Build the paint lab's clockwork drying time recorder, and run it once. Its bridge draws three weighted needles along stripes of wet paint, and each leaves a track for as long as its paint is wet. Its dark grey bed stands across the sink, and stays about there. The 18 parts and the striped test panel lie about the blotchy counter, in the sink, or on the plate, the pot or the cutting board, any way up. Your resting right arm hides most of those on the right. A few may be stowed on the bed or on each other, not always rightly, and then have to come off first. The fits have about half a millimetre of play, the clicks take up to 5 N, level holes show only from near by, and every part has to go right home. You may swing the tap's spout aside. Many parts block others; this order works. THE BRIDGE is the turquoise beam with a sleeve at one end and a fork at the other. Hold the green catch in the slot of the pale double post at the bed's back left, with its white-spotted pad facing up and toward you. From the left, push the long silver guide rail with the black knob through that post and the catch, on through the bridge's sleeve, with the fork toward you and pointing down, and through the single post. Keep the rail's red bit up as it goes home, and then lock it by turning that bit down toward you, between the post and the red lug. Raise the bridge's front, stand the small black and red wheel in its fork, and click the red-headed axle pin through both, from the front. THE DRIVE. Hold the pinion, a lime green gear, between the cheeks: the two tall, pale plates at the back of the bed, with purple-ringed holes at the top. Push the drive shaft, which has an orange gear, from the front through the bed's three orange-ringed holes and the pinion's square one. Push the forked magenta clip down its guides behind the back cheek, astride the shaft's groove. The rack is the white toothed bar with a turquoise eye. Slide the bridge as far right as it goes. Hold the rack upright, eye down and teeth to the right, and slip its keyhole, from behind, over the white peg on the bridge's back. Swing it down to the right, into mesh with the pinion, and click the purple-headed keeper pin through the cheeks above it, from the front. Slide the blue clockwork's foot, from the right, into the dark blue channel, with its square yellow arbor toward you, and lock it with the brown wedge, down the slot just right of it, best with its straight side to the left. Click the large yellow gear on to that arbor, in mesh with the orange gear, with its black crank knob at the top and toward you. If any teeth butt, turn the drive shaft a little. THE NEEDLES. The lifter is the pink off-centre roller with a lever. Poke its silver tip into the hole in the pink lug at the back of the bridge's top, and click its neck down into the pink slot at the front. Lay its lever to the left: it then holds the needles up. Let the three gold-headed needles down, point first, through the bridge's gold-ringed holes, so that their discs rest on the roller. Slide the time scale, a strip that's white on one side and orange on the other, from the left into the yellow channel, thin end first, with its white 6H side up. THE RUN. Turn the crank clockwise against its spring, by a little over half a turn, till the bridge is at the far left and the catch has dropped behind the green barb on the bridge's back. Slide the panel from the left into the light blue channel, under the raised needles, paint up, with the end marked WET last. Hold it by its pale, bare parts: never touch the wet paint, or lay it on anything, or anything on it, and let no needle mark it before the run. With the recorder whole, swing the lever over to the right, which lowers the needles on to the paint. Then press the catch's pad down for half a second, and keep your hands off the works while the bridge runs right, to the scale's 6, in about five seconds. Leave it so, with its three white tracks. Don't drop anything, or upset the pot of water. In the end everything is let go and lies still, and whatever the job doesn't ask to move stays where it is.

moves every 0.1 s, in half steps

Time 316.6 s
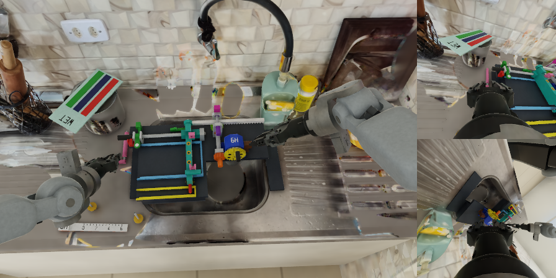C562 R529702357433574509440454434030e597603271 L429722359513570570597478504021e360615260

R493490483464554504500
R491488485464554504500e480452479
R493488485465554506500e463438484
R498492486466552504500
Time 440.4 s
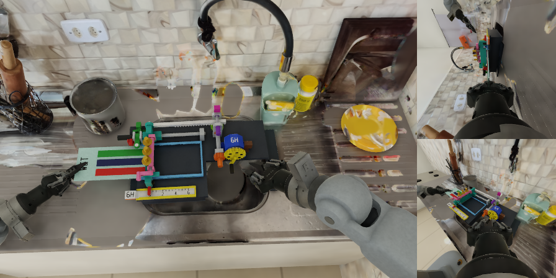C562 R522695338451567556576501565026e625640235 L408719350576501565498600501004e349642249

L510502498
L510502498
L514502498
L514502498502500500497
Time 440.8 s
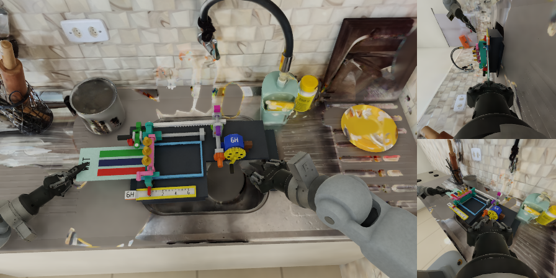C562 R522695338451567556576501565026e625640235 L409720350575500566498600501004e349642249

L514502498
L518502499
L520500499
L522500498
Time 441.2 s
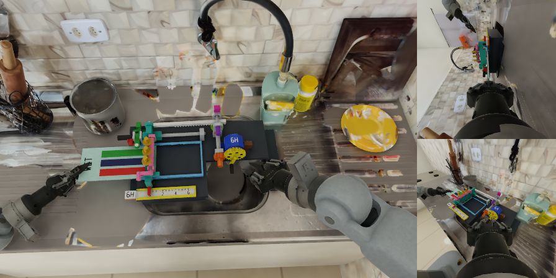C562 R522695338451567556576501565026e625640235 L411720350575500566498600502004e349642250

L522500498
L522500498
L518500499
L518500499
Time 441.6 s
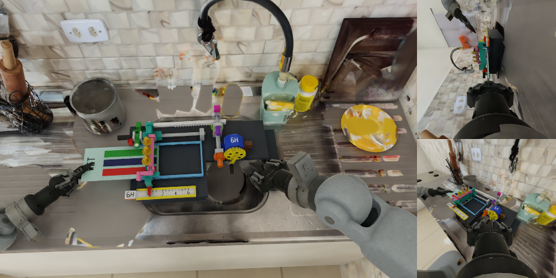C562 R522695338451567556576501565026e625640235 L413720350575500566498600502004e349642250

L520500499
L522500500
L518500499
L518500499
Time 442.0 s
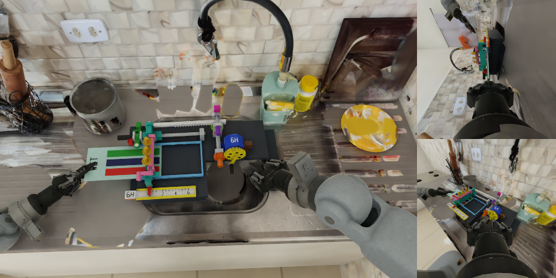C562 R522695338451567556576501565026e625640235 L415720350575500566498600502004e349642251

L518500499
L522500498
L518500499
L518500499
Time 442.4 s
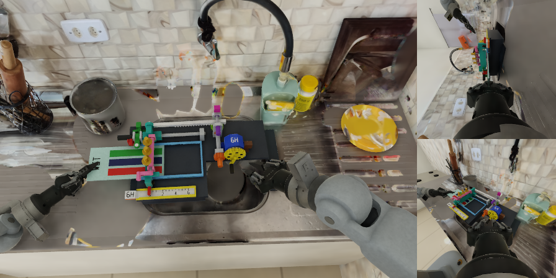C562 R522695338451567556576501565026e625640235 L417720351575500566498600502004e350642251

L518502499
L520502499
L518500497
L518500497
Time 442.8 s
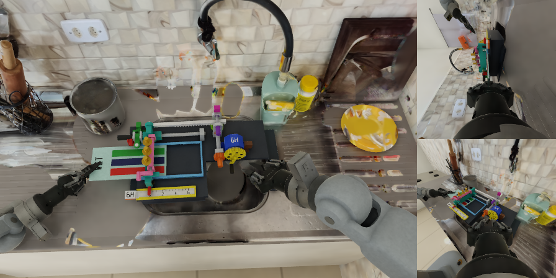C562 R522695338451567556576501565026e625640235 L419720351575500566498600502004e350642252

L520500499
L522500498
L518500499
L518500499
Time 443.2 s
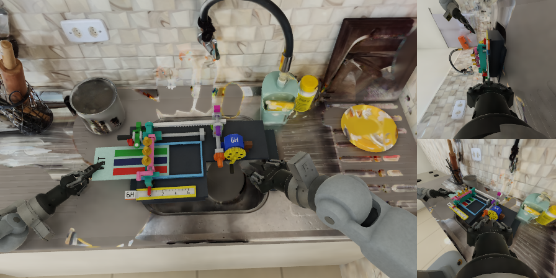C562 R522695338451567556576501565026e625640235 L421720351575500566498600502004e350642252

L520502499
L522502498
L500500500
L500500500500500500496
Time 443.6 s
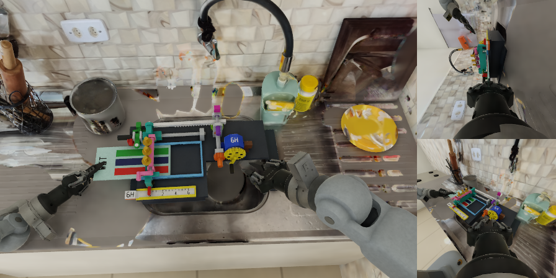C562 R522695338451567556576501565026e625640235 L422720351575500566499600502004e350642253

hold
hold
hold
hold
L504500497
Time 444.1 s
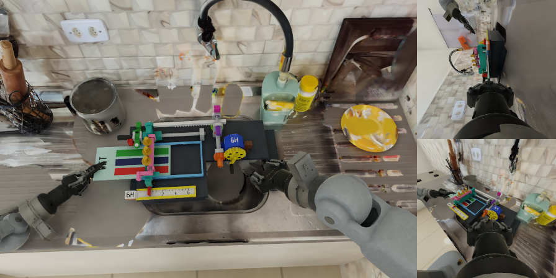C562 R522695338451567556576501565026e625640235 L422720351575500566498600502004e350642252

L505500495500496502496
L511500496
L516500497
L516500497
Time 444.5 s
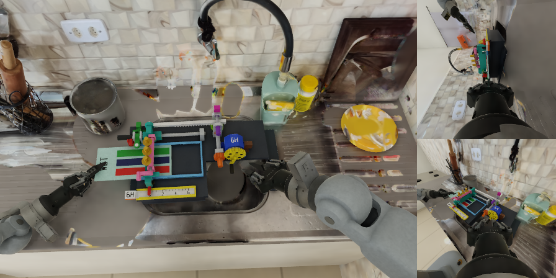C562 R522695338451567556576501565026e625640235 L423720351573500568498600503005e350642252

L518500499
L520500499
L522500498
L516500497
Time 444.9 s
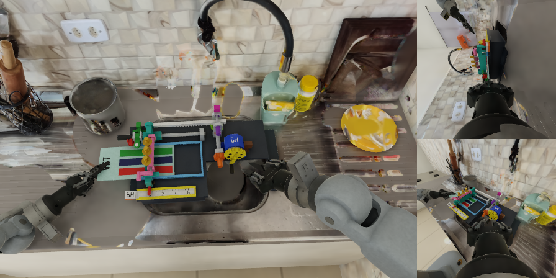C562 R522695338451567556576501565026e625640235 L425720351573500568497600502005e350642252

L516500497
L518500499
L520500499
L516500497
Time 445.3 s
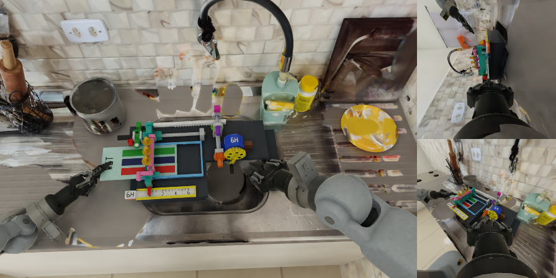C562 R522695338451567556576501565026e625640235 L427720351573500568497600502005e350642253

L516500497
L520500499
L522500498
L516500497
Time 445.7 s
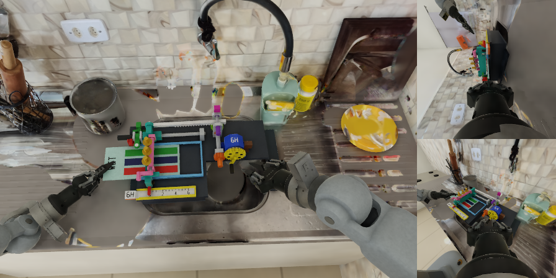C562 R522695338451567556576501565026e625640235 L429720351573500568497600502005e351642254

L516500497
L518500499
L520500499
L516500497
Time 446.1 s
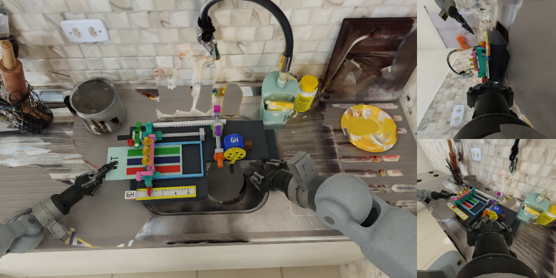C562 R522695338451567556576501565026e625640235 L430720351573500568497600502005e351642255

L516500497
L518500499
L520500499
L516500497
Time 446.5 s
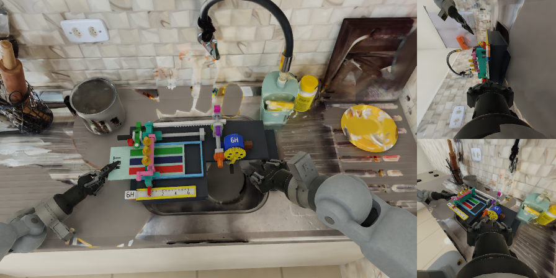C562 R522695338451567556576501565026e625640235 L432720351573500568497600502005e352642256

L516500497
L518500499
L520500499
L516500497
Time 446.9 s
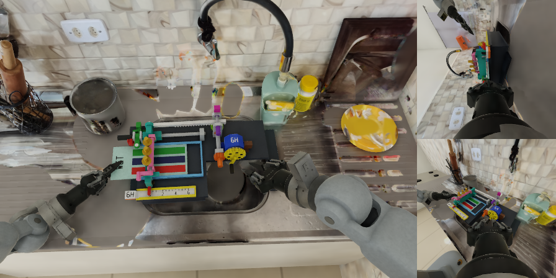C562 R522695338451567556576501565026e625640235 L434720352573500568497600502005e352643256

L516500497
L518500497
L520500499
L516500497
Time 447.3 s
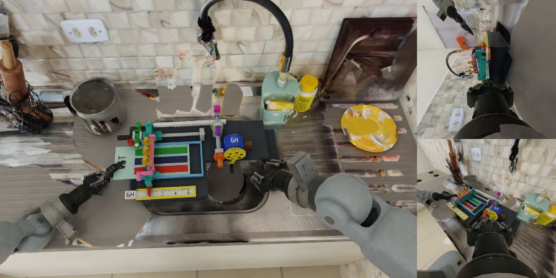C562 R522695338451567556576501565026e625640235 L436720352573500568497600502005e353643257

L516500497
L518500497
L522500498
L516500497
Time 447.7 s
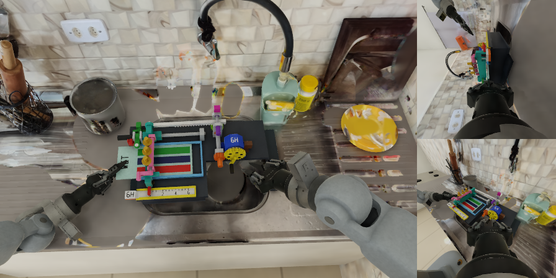C562 R522695338451567556576501565026e625640235 L438720352573500568497600502005e353643258

L516500497
L518500497
L520500497
L516500497
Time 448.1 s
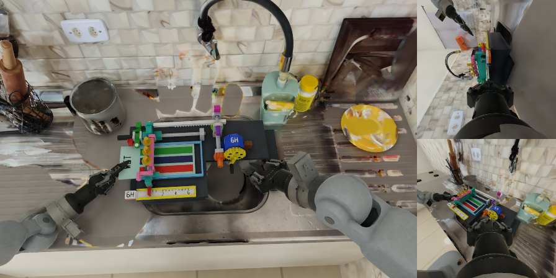C562 R522695338451567556576501565026e625640235 L440720352573500568497600502005e353643259

L516500497
L520500497
L516500497
L516500497
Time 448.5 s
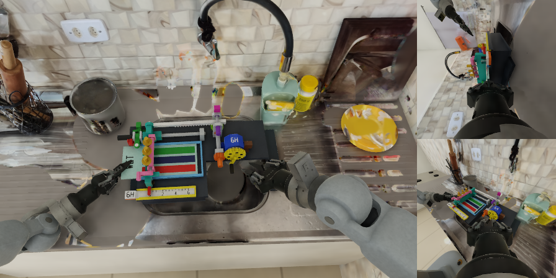C562 R522695338451567556576501565026e625640235 L442720352573500568497600503005e354643260

L518500497
L520500497
L520500497
L520500497
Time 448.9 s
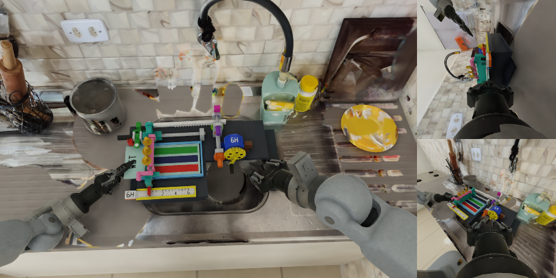C562 R522695338451567556576501565026e625640235 L444720352573500568497600503005e355643261

L520500497
L514500498
L511500496
L511500496
L511500496
L511500496
L511500496
L511500496
L511500496
L508500499500500500518
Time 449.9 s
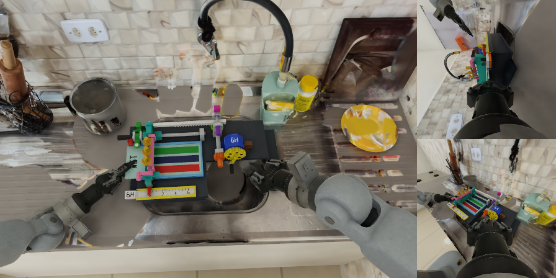C562 R522695338451567556576501565026e625640235 L445720352573500568497600503006e355644261

L504500499500500500518
L504502499500500500515
L501506496498500500505
L503508495
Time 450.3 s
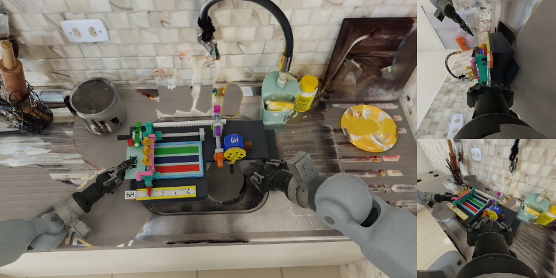C562 R522695338451567556576501565026e625640235 L445719353573499568498600504021e355644261

L503508495
L503508495
L503508495
L503506495
L501504496
L501504496
L502504498
L494504489
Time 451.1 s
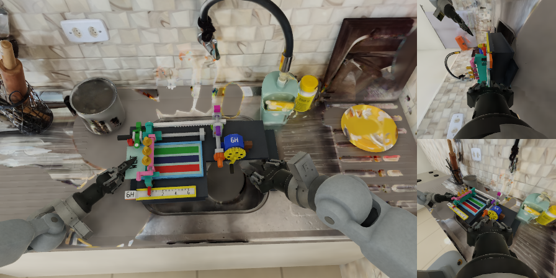C562 R522695338451567556576501565026e625640235 L445719352573500568498600503021e354644261

L484502478
L463500464
L444496459
L458478446491494508500
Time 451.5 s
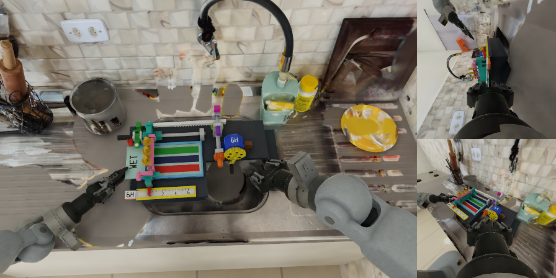C562 R522695338451567556576501565026e625640235 L438720344573503568495600501021e350643250

L481456438482492515500
L527438434477490518500
L554446436471488519500
L564454448478492514500
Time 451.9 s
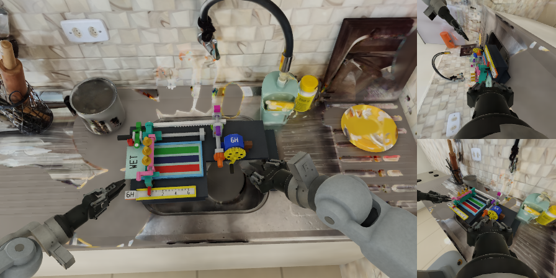C562 R522695338451567556576501565026e625640235 L441714331565528571480596480021e342643219

L557468466486496511500
L530482487493498505500
L510488498
L497498505
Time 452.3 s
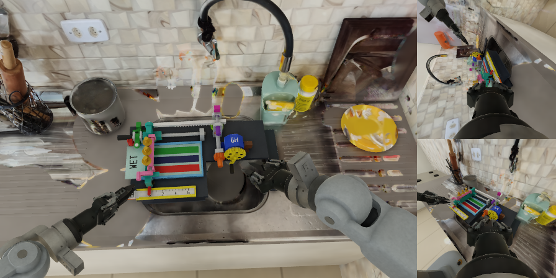C562 R522695338451567556576501565026e625640235 L447711328563534569477594475021e342646215

L495498505
L495498505
L495498505
L496498503
hold
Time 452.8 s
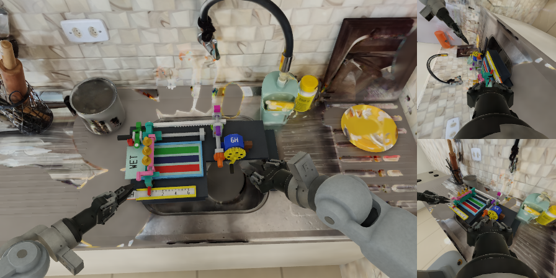C562 R522695338451567556576501565026e625640235 L447711328563534570477594475021e342646215

hold
hold
hold
L501502504500500500479
L506504509500500500479
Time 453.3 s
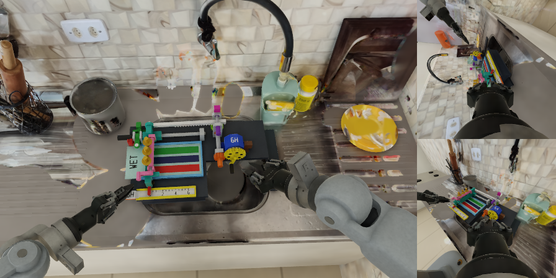C562 R522695338451567556576501565026e625640235 L447710329563533570477594476007e342645216

L508508509500500500487
L507512507
L508514511
L513514514
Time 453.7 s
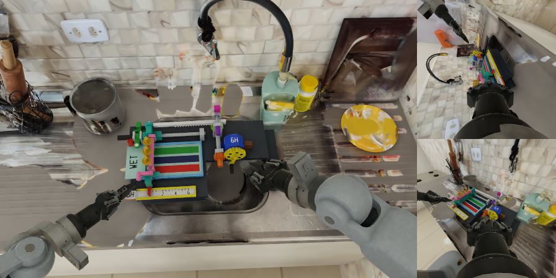C562 R522695338451567556576501565026e625640235 L449712331563533570478594476000e343640225

L515514518
L518510521
L512496512
L507482503
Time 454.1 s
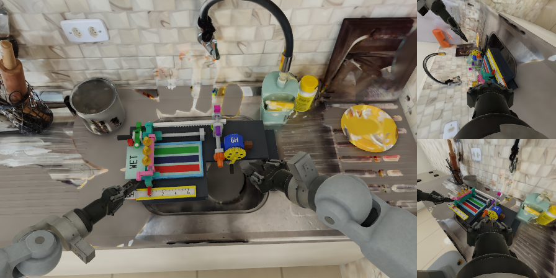C562 R522695338451567556576501565026e625640235 L451712335563534570477594476000e344636234

L506472499
L508470497
L508470497
L508468499
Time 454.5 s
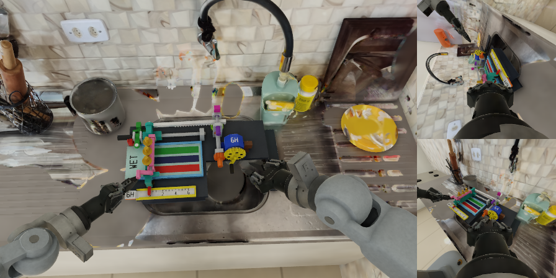C562 R522695338451567556576501565026e625640235 L452707335563534570477594475000e343636230

L512470498
L514472498
L518474499
L520476500
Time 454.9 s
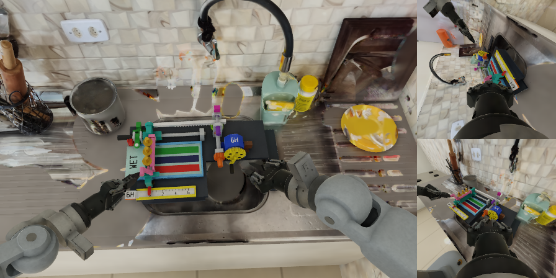C562 R522695338451567556576501565026e625640235 L454701335563533570477594475000e343636229

L524484498
L522490496
L518494497
L514496498
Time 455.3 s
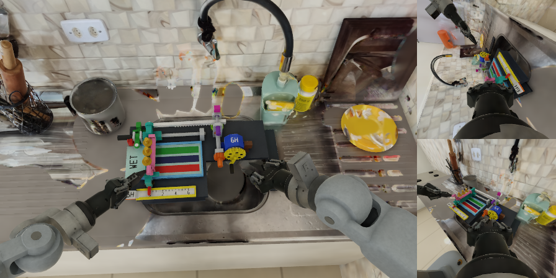C562 R522695338451567556576501565026e625640235 L457699335563533570477594476000e344634232

L514498498
L516498497
L516498497
L511498496
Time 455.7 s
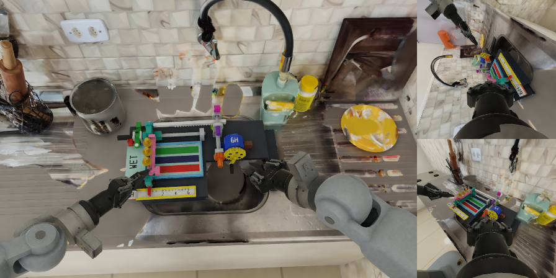C562 R522695338451567556576501565026e625640235 L459699335563533570477594476000e345633235

L508500497
L506502497
L504502497
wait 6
L490494490
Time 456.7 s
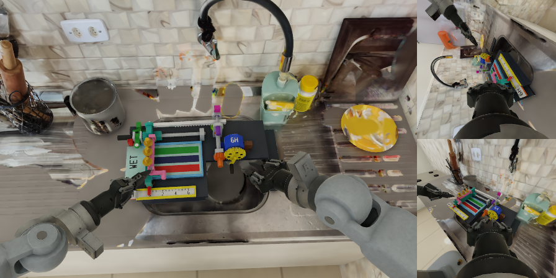C562 R522695338451567556576501565026e625640235 L460699335563533570477594476000e345632235

L480488481
L473478511496492503500
L471468544493486505500
L478466547497488505500
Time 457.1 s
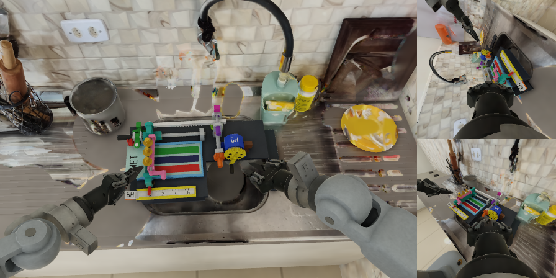C562 R522695338451567556576501565026e625640235 L455694338558537572477593471000e344633231

L475488553497488505500
L472510562493486507500
L468514573491484508500
L479508544495490505500
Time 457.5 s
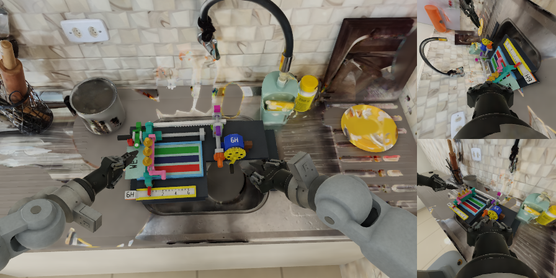C562 R522695338451567556576501565026e625640235 L450695349550543575477590464000e347627240

L482520536497492505500
L484534535496490503500
L482532538497490505500
L485526529496494503500
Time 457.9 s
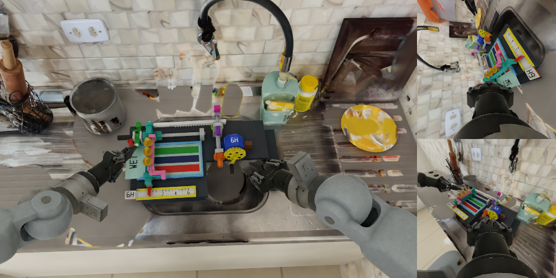C562 R522695338451567556576501565026e625640235 L448701355544547577477589460000e350624247

L488518526498494502500
L489514518
L494510513498498502500
L492510514
